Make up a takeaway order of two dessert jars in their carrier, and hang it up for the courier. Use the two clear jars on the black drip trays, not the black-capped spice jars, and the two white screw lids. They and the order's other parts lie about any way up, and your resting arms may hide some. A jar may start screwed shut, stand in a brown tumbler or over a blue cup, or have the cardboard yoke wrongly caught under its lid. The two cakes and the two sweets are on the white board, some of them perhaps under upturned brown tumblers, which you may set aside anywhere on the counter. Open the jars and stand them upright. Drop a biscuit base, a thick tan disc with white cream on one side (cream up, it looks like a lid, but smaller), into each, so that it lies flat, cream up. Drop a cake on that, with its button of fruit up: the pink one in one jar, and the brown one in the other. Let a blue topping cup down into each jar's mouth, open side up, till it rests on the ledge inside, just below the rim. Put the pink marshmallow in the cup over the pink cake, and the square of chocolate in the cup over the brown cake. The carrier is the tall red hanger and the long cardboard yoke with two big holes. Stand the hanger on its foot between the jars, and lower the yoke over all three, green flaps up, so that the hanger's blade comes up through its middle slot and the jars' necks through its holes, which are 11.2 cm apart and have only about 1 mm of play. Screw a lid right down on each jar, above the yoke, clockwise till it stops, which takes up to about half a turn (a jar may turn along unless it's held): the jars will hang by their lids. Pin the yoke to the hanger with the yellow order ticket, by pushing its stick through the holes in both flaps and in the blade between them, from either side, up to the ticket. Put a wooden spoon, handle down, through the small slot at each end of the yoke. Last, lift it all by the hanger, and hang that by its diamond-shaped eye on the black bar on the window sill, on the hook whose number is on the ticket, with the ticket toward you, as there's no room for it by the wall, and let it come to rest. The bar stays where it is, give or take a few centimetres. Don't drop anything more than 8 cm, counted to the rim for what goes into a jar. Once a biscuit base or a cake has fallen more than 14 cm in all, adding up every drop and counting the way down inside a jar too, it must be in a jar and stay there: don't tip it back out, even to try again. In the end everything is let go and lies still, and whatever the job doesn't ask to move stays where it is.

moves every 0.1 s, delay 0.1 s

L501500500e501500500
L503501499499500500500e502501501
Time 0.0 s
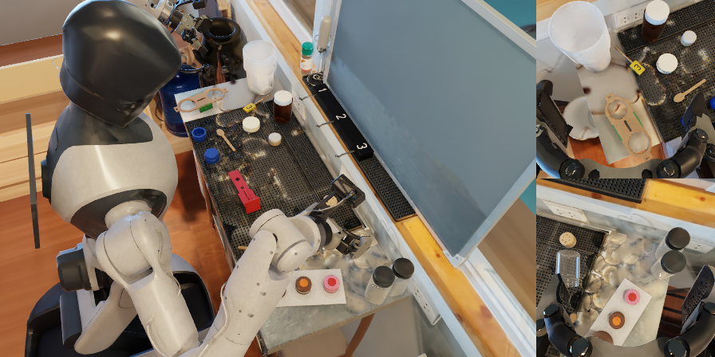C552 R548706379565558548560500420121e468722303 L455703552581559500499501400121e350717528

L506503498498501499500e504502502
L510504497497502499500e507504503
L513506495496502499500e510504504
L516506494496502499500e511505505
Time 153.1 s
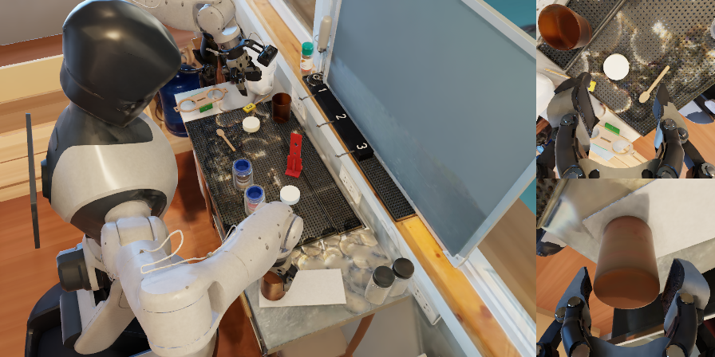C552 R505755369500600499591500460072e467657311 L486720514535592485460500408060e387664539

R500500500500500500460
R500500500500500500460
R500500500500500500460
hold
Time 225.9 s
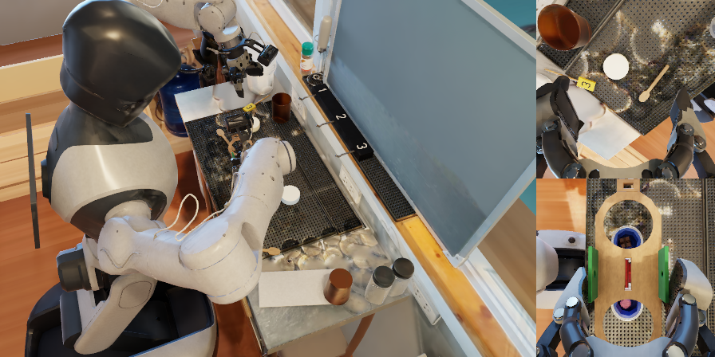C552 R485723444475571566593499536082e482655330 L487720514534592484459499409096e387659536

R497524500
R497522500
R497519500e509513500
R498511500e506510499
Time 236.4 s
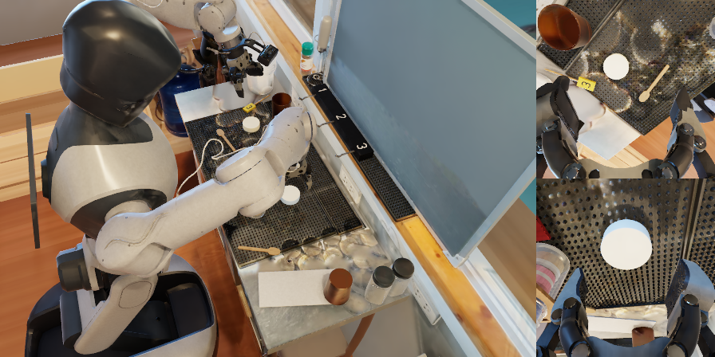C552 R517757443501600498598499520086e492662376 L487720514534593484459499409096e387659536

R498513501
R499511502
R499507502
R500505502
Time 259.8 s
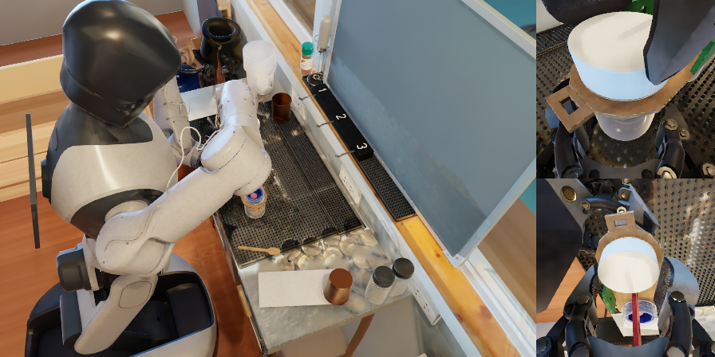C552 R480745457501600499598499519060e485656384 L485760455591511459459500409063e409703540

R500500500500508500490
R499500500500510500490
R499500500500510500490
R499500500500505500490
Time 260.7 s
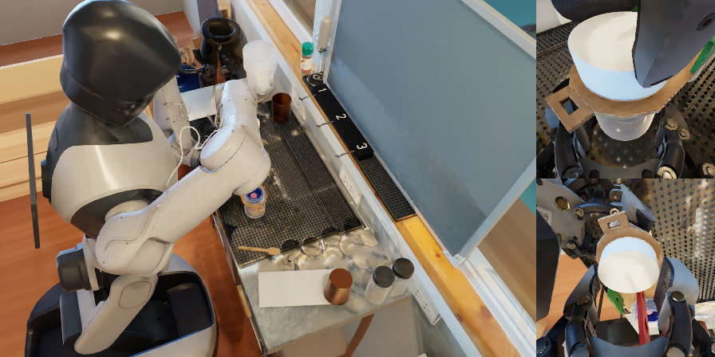C552 R480745457501600499600499502060e485655384 L485760455591511459459500409063e409703540

R500500500500500500490
R500500500500500500490
R500500500500504500490
R500499500
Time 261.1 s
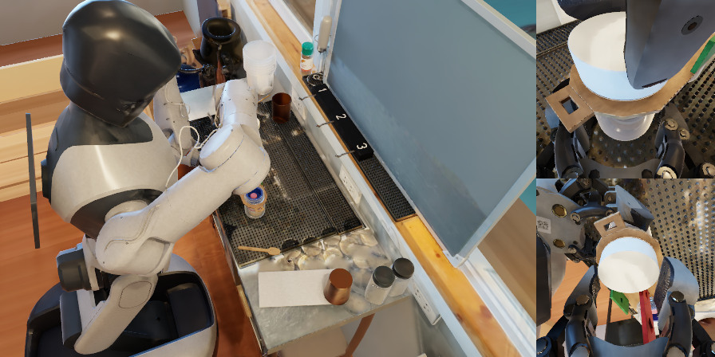C552 R480745457501600499600499494060e485655384 L485760455591511459459500409063e409703540

hold
hold
R500499500500504500490
R500499500500508500490
R500499500500510500490
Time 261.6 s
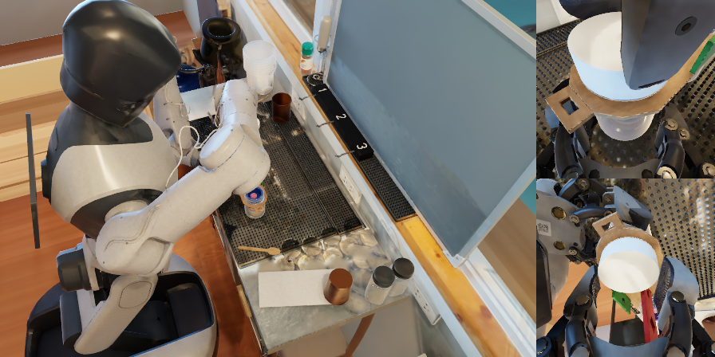C552 R480745457501600499599499490060e485655384 L485760455591511459459500409063e409703540

R500500500500510500490
R500500500500505500490
hold
hold
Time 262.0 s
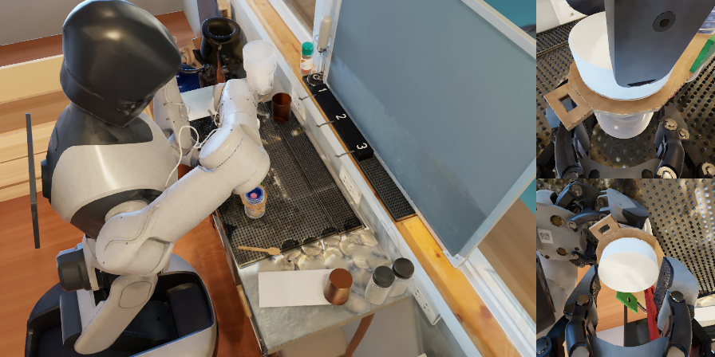C552 R480745457501600498598499480059e484655384 L485760455591511459459500409062e409703540

hold
R500501501500509500490
R500501500500517500490
R500500500500500500490
R500500500500500500490
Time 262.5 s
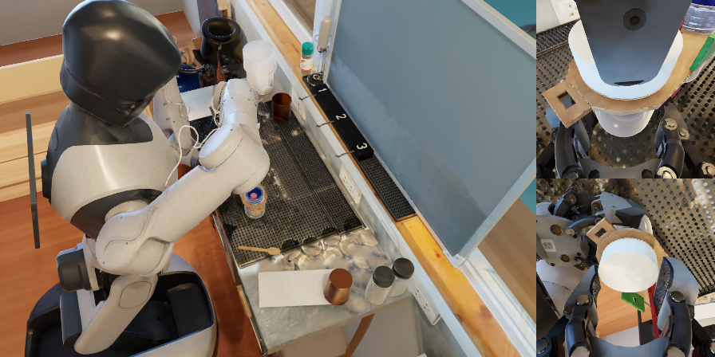C552 R480745457501600499595499470059e484655384 L485760455591511459459500409061e409703540

R500499499500505500490
hold
hold
R500500499500500500514 L500500499500500500516
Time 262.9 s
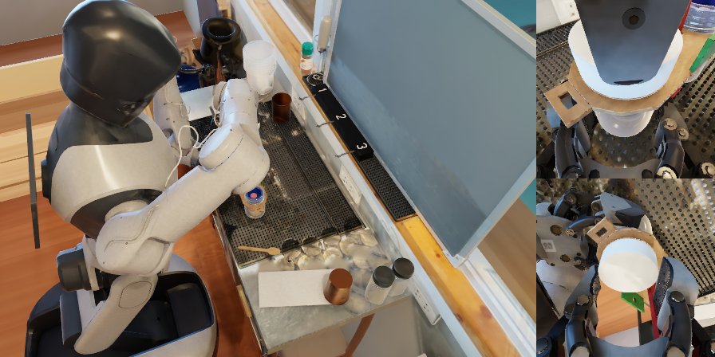C552 R480745457501600499595498468059e484655384 L485760455591511459459500409061e409703540

R500500499500500500509 L500500499500500500516
R500499499500500500507 L499500499500500500513
R502499500 L498499498
R502499500 L498499497
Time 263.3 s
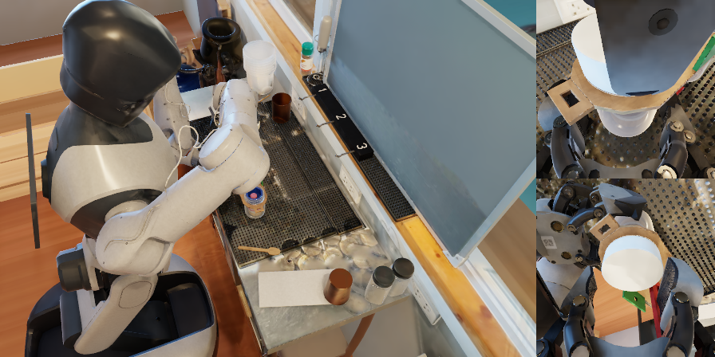C552 R480745457501600498595499468067e484655384 L485760455591512460460501408075e409703540

R502499501 L498499497
R502498501 L498499497
R502498501 L498499497
R502499501 L498499497
R503499501 L499499497
R503499501 L499499498
R503499501 L499499498
R502499501
R502499500
R502499500
R502499500
R502499500
R502499500
R502499500
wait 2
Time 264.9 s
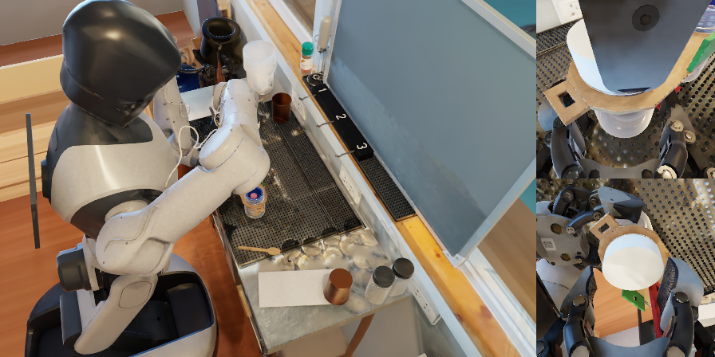C552 R480745457501600499595499468067e485655384 L485760455591511460459500409075e409703540

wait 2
R502501500 L501500500
R503502500500500501500 L502500500
R503503500 L502500501
R503503499499477501500 L503501502
R501502499499453501500 L504501502
R500502499499470500460 L504500502500499500460
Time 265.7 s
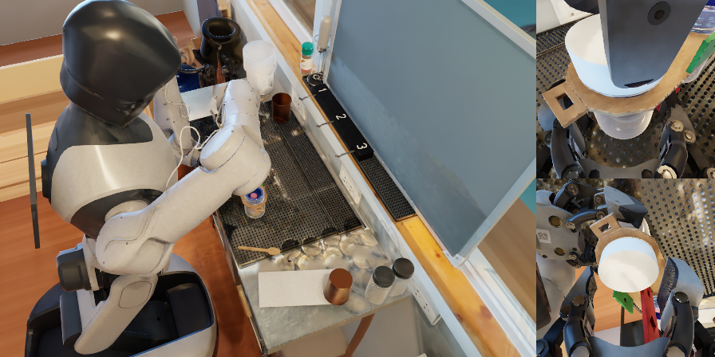C552 R481745457501600499600499493067e485655383 L485760455591511459459500409075e409703540

R499501500500494500460 L502500501500499500460
R499501500500500500460 L501501501501500500460
R499501500500500501460 L501501501500500500460
R499501500500500501460 L501501501500500500460
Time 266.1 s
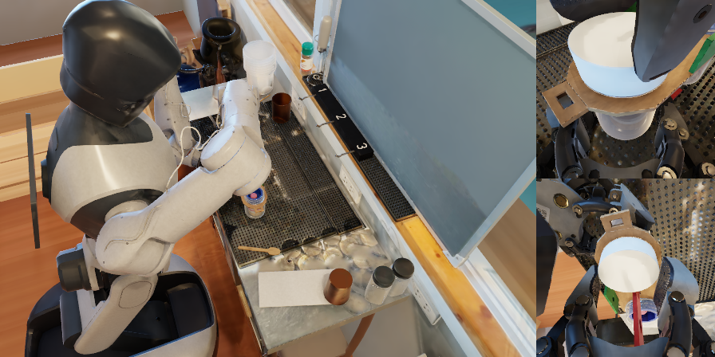C552 R481745457501600499600499508059e485655383 L486760455591511460460500409061e409703540

L501501501500500500460
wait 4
R499501500500504500490
R499501500500508500490
R500501500500510500490
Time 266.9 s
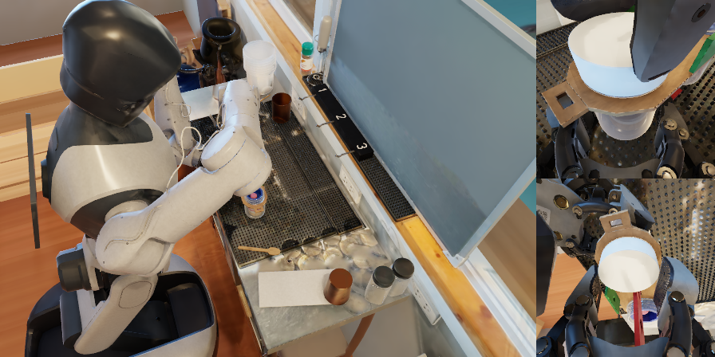C552 R481745457501600499600499505059e485656383 L486760455591511459459500409061e409703540

R500501500500510500490
R500501500500509500490
R500501500500509500490
R500502500500506500490
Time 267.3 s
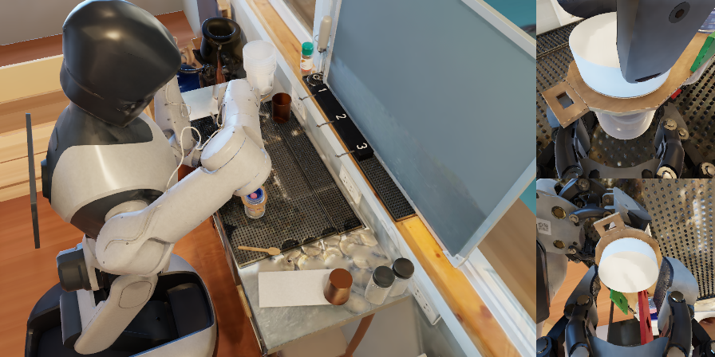C552 R481745457500600499600500491059e485655383 L486760454591511459459500409061e409703540

R500502499
R500502499
R500502499
R500502499
R500502499
R500502499
R500502499
R500502499499501500514 L500500501501499500516
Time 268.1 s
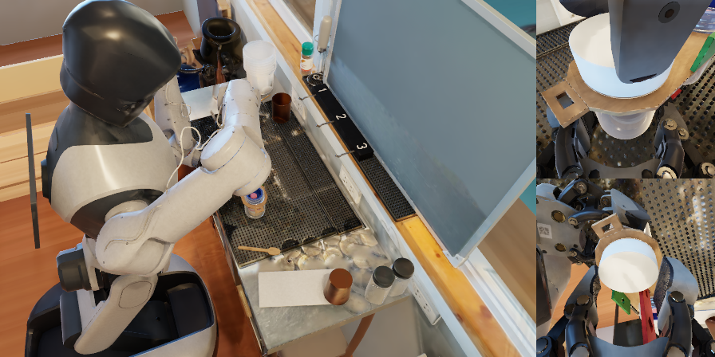C552 R481745457500600499599500488059e485655383 L486760454591511459459500409061e409703540

R500502499499501500509 L501500501501499500516
R499502499499500500507 L500500500500500501513
L499498497
L499497497
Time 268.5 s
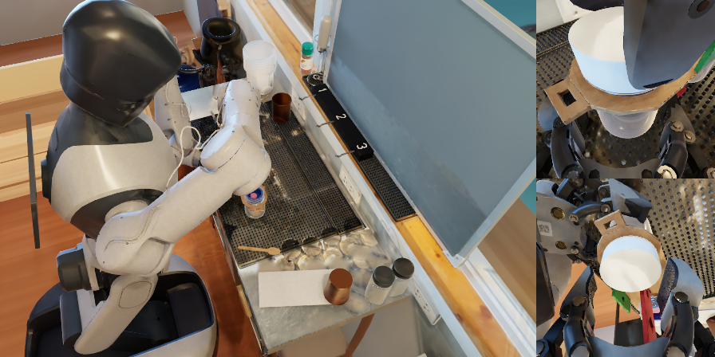C552 R481745457500600499599500487068e485655384 L486761456591512461461501408075e409703540

L499497497
L499497497
L499497497
L499497497
L499497497
L499497497
L499498498
hold
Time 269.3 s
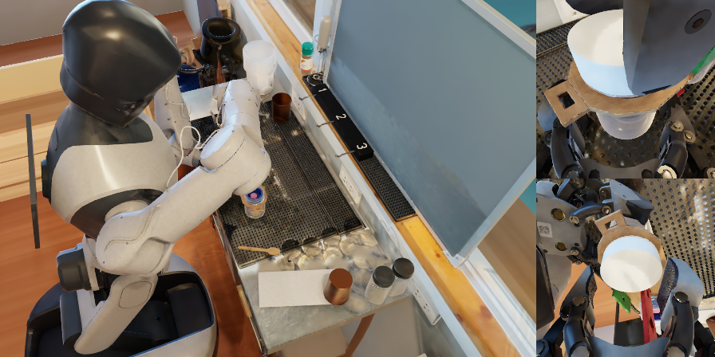C552 R481745457500600498599500488068e485655383 L486760455591512460460500408075e408702540

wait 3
R501485500500495500500 L487498505
R501471500500490500500 L474496510
R506463496504494498500 L472497514
R510465488505499498500 L476497514
R511470485505500499500 L481497513
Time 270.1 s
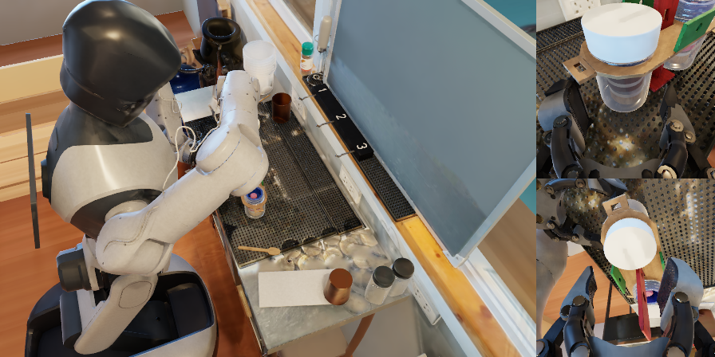C552 R482736455501600499600499496068e484652379 L477759459591511460459500409075e401699542

R512473483506503499500 L486495515500501500512
R514474478506506498500e494485462 L489493518500502500512
R514474478507507498500e492486462 L491493521501501500508
R516473477508508498500 L500484528502507502500e432485495
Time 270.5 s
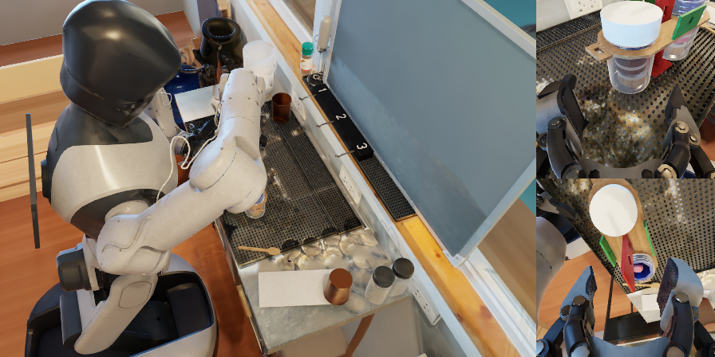C552 R486725447502600506600498492068e483647366 L471757465590512457457500410086e387695544

R517471475508509498500 L508476536503513504500e410495485
R511481485506505499500 L516470544505511501500
R504492495503502500500 L516474543506509500500
L515477535505508501500e482508493
